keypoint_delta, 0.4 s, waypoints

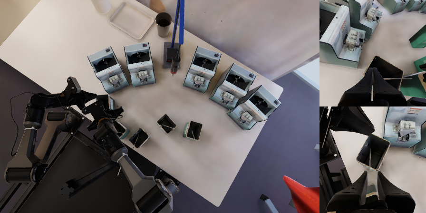R -238 814 115, -26 85 45, 86 -1 52, 16. L -300 827 195, 68 68 27, 53 -21 -82, 0. Camera 989, 1 98 17, 100 -1 0

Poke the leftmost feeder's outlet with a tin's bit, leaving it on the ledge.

R497505502504501503496501499 L502506501503498498503499498
